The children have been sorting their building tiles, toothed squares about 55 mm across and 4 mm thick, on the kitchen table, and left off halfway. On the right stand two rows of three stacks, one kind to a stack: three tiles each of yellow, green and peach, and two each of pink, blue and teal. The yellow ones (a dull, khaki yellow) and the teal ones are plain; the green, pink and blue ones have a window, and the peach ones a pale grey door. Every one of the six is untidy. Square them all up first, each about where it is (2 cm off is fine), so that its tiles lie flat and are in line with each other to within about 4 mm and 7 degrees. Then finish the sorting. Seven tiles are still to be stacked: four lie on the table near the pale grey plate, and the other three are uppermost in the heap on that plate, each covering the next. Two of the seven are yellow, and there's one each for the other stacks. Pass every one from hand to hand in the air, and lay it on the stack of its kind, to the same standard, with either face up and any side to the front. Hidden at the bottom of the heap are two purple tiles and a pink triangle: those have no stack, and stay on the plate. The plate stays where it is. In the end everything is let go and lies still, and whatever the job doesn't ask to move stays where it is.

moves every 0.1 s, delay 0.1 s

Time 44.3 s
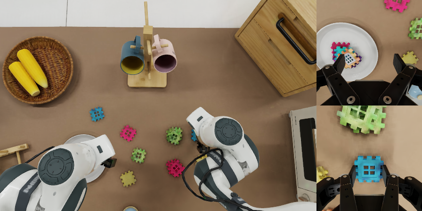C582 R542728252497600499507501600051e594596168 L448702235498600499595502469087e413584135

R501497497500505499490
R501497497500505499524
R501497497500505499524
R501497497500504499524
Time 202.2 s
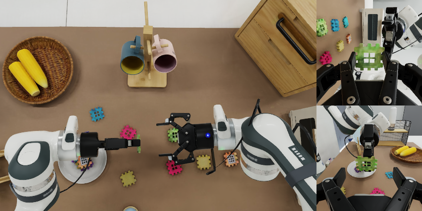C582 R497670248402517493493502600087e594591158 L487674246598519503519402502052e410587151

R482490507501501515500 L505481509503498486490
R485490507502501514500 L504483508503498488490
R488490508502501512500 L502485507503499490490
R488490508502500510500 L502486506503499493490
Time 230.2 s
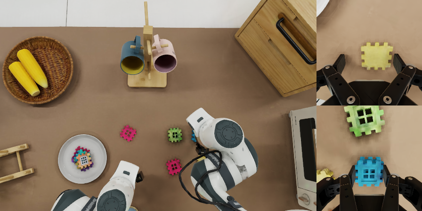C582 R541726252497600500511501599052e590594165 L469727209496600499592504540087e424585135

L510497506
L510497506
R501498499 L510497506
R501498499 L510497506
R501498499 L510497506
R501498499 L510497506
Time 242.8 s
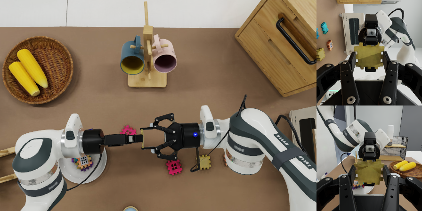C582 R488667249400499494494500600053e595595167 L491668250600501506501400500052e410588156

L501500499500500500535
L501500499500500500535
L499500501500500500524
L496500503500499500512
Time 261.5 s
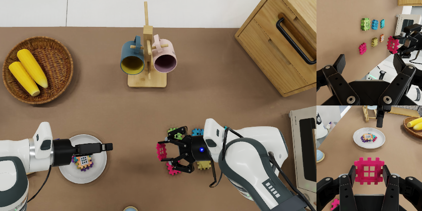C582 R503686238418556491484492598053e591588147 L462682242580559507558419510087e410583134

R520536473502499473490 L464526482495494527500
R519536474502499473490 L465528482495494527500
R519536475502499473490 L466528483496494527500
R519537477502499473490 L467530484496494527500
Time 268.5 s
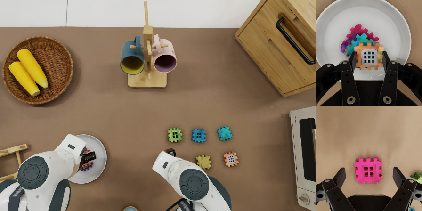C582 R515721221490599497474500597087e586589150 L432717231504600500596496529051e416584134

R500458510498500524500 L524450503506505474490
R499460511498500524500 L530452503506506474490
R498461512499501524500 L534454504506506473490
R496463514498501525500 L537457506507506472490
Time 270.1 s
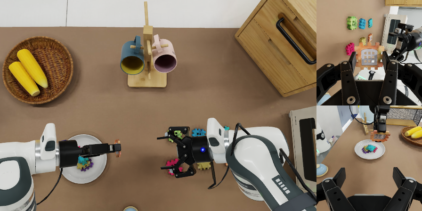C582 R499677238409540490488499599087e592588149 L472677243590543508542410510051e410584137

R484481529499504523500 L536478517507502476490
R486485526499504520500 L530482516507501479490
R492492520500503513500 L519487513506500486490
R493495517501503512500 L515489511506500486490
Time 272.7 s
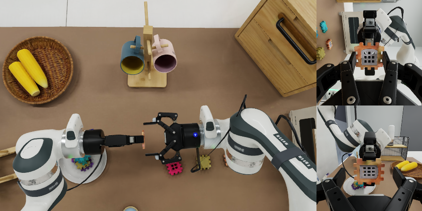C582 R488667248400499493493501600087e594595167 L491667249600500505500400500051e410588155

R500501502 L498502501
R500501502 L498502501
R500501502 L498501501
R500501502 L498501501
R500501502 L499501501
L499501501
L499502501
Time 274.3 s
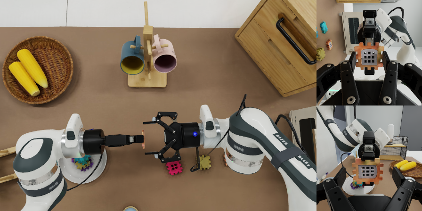C582 R488667249400500494494501600077e594595167 L491667249600500505500400500051e410588156

R501500499500500500474
R501500499500500500488 L500500498
R501500499500500500488 L500500498
R501500499500500500488 L500500498
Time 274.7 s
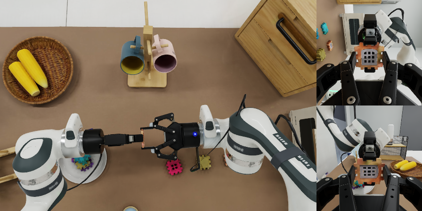C582 R487668249400500494494501600054e594595167 L491668250600501506501400500051e410588156

L500500498
L500500498
L500500498
L500500498
L500500498
L500500498
L500500498
L500500498
L500500498
L500500498
L500499498
hold
L500499498500500500537
L500499498500500500537
L500499498500500500537
L499498500500500500525
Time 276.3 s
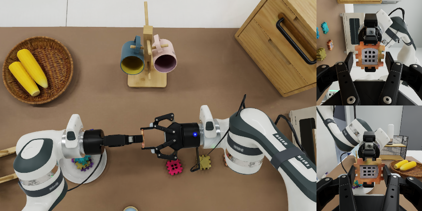C582 R488668249400500494494500600054e594595167 L491668249600501506501400500068e411588156

L498497501500500500513
L498497502
L498497502
L498497502
L498497502
L498497502
L498497502
L498498502
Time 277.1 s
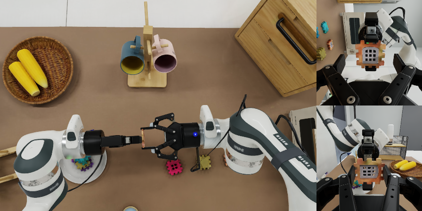C582 R488667249400500494494500600054e594595166 L491668249600501506501400500087e411588155

R510502498500500497490 L490500500500501503500
R521504498501500494490 L482503499501502506500
R534509495501499487490 L473507496502503513500
R543514492502498482490 L467509495502504517500
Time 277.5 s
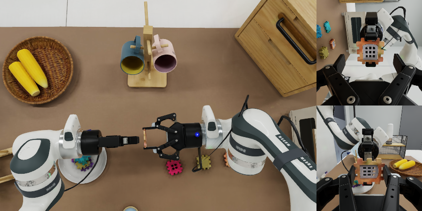C582 R490668249400502495495500600054e594594165 L489669248600504504504400498087e410588154

R539513491501498482490 L471508496501503517500
R539515490501499480490 L472509496501503518500
R540519489501499477490 L472513494502504520500
R534518490501500479490 L476513495501503517500
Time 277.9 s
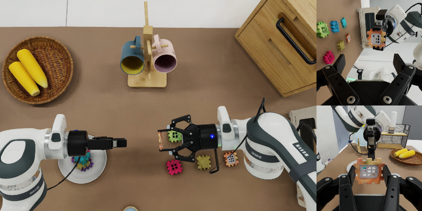C582 R502672247402517493492498600054e596591158 L479672246598521500521402494087e409586149

R536519490501500479490 L474514495502503518500
R539521490501500478490 L472516495502503519500
R536520492501500480490 L476515495501503517500
R538520493502500479490 L475515495501503518500
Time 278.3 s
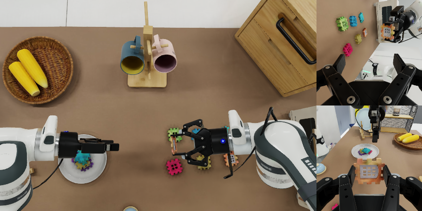C582 R513677243407535492490497599054e595589151 L470676244592539497539408489087e409585145

R540522492502500478490 L473518494502503519500
R536520494502500480490 L476516495501503517500
R537520494502501479490 L475517494502503518500
R540522493502501478490 L473520492502503519500
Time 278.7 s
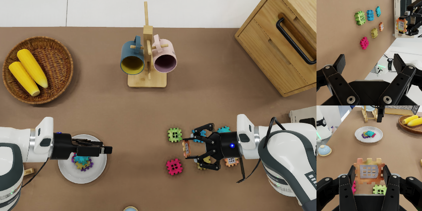C582 R523682241415551491488497599054e595587145 L462681242583555495554417484087e409584141

R536519494502501480490 L477518492502503517500
R538520494502501480490 L477520491502503518500
R540522494503500478490 L475522490502503519500
R536520496503501481490 L479520491502502517500
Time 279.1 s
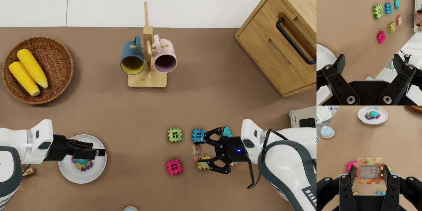C582 R534689237425566491486497599054e594586139 L454686240571570493567429478087e409584139

R537520496503501480490 L479521490502503518500
R539522496504501479490 L477524489502503520500
R535520497503500480490 L480522490502503517500
R535521497504500480490 L480523490502503518500
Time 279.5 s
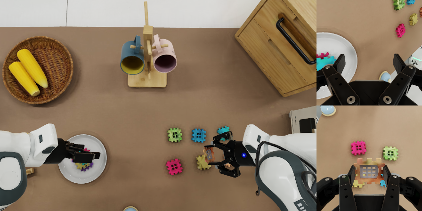C582 R545695234439579492485498599054e594586135 L446693238557582493578444472087e409584136

R537523497504500478490 L478525490503503519500
R532521498504501481490 L481523491502502517500
R532523497504501480490 L481525490503503518500
R534525497505500478490 L479527490503503519500
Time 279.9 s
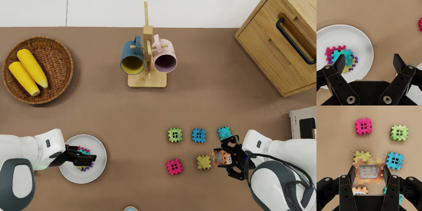C582 R555702232454588493483499599054e593586132 L440699236541591494585459467087e410583134

R530521499505500480490 L482524491503503517500
R529524499505500480490 L483527491503503518500
R529525500505500480490 L483528492503503518500
R527524502505500481490 L485527492503503517500
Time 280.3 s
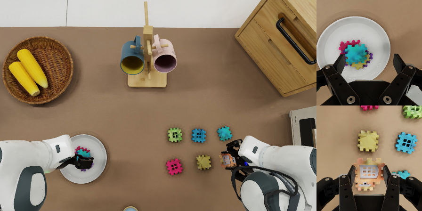C582 R564710229471596495482500598054e591586131 L433706234523597496590477462087e411583133

R522523503505499482490 L489526493503503516500
R516520505505499483490 L491524495502503516500
R511518507505499484490 L494522497502502515500
R506515509505500487490 L497519499501502512500
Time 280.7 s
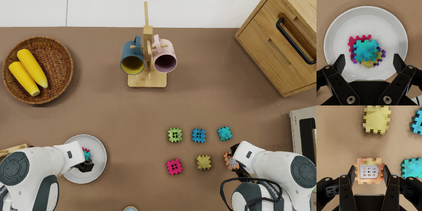C582 R572717226489599496481501598054e590586131 L429713232505600499590495458087e413584133

R502513511504500492490 L499518500501501507500
R500512512503500496490 L500517501
R499511513503500498490 L500517501
R498511513503500499490 L500517501
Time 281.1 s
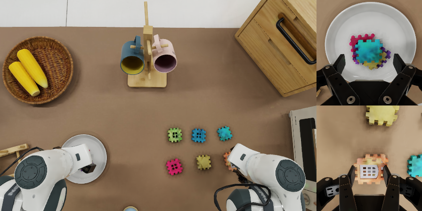C582 R575721225497600497481502598054e590586132 L428716232497600500590503456087e413584135

R496509513503500499490 L501515501
R495509512 L502514501
R494509513503499499490 L502514501
R494507513503499499490 L502512501
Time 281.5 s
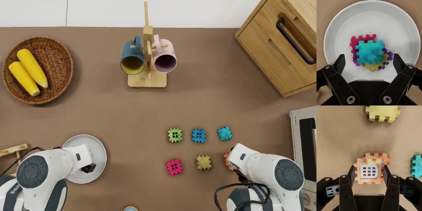C582 R576724225497600497481502598054e590586134 L427718232497600501590503456087e413584136

R494505513 L503511501
R493503513 L503509501
R493501513 L503508501
R493501513503500500490 L503508501
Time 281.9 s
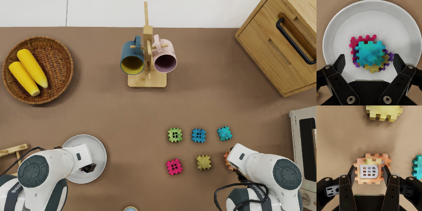C582 R576725225498600497481502598054e591586136 L427719232497600500590503456087e413584137

R493500513503500500490 L503507501
R493500513503500500490 L503507501
R493500513503500500490 L503507501
R493500513503500500490 L503507501
R493500513503500500490 L503507501
R494501511 L503507501
R495501509 L502505501
R497500507 L501503501
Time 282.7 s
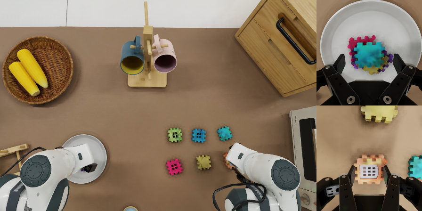C582 R575725227498600500481500598054e591586136 L428720232497600500590503456087e413584138

R498500505
R498499505
R498499504
R498499504
R499499504
R499499504
R499499504
R499499504
R498499503
R498499503
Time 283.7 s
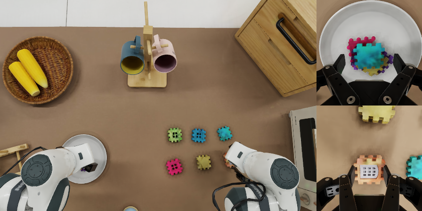C582 R574725228498600500481500598054e591586137 L428721232497600500590503456087e413584139

R499500502
hold
hold
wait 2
R499499500500500500522 L500500500500500500460
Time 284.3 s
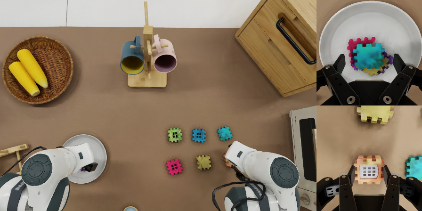C582 R574725228498600500481500598054e591586138 L428721232497600500590503456087e413584139

R499500500500500500522 L500500500500500500460
R500500500500500500522 L500500500500500500460
R500500500500500500510 L500500500499500500472
L500500500499500500488
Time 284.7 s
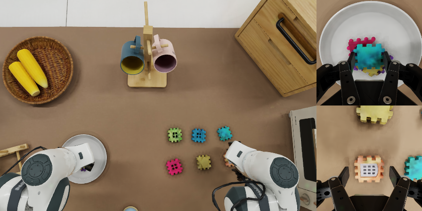C582 R574725228498600500481500598076e591586138 L428721232497600500590503456054e413584139

L499500499499500500488
L499500499499500500488
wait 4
R497489500500500502512 L501491498499499498490
R495479501499500504512 L502483499499499495490
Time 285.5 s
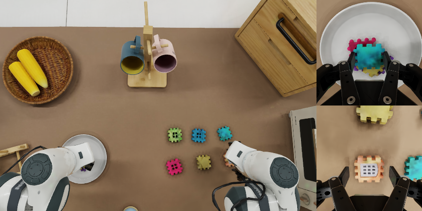C582 R574725228498600500481499598076e591586138 L428721233497600500590503457054e413584139

R484464503498501512511 L509470500497497487490
R476452503497500519500 L514459501496496480490
R466447504497499524500 L520452502496496475490
R459446505497498526500 L526450503497496473490
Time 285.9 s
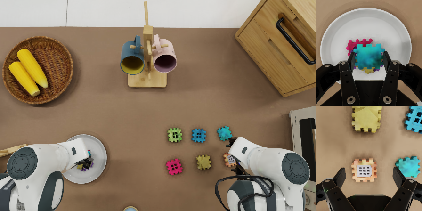C582 R570718231487599499485499599087e591586135 L430715234509600496592490462054e413584138

R453450505497498528500 L532453504497496472490
R450454506497498528500 L536456505497496472490
R447457507497498529500 L539459506497496471490
R446459508497498529500 L540460507497496471490
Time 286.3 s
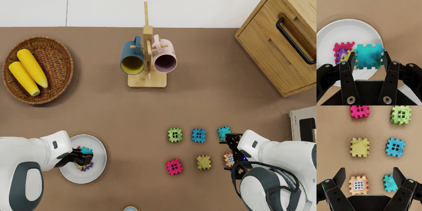C582 R557704234462593497487499599087e592586132 L438702236535593494589465470054e411584135

R447463509498498528500 L539463508498496472490
R449466510498498527500 L538467510498497474490
R458473508498497523500 L531475509499498478490
R458474508499497522500 L531477510499498479490
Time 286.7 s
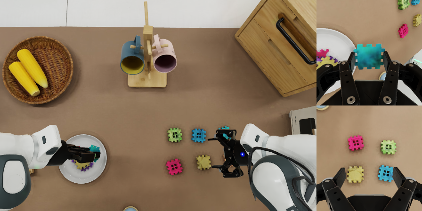C582 R543694237441581495489498599087e593586135 L448692238558581493578442478054e410584135

R457473509499498523500 L532477510498497478490
R461475508499498521500 L529479510499497480490
R459474509499498522500 L530478511499497479490
R457473510500498523500 L532477511499496478490
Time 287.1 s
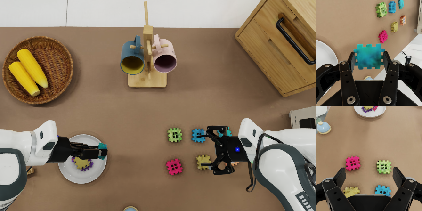C582 R533688239427568493491500600087e594586139 L457686240572569493567428483054e409584138

R461475509500498521500 L528479510500497480490
R460475509500499522500 L529479511500496480490
R458474510500499523500 L531478512500496479490
R462476509501499521500 L528480511500496481490
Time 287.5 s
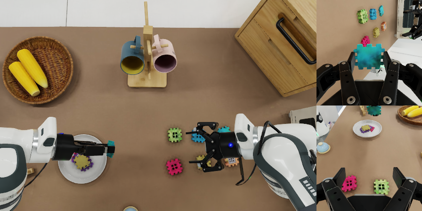C582 R522683242416553493492501600087e595587145 L465681242584554495553416489054e409584142

R460476510501499521500 L529480512500496480490
R457474511501499522500 L530479512499495479490
R460476510502499520500 L527482512500496481490
R458477510502500521500 L528483512500495480490
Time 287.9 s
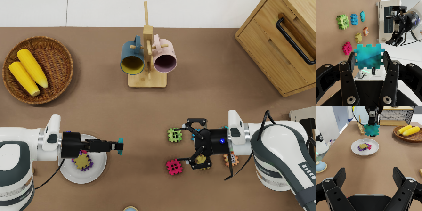C582 R511677244407537493493502600087e595589151 L474675244593537497537407495054e409585145

R458478510501500521500 L528483512500495480490
R460479509501500521500 L527484512500495481490
R464481508502500520500 L524487510500495482490
R470484508502500518500 L521490509501495484490
